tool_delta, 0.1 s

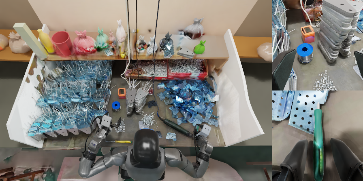R 426 1143 288, 16 76 63, 87 19 -45, 31. L -138 958 336, 35 33 88, 93 -2 -36, 82. Camera 1157, 0 88 47, 100 0 0

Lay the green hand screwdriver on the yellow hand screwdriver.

R498499503500499500501 L500500500
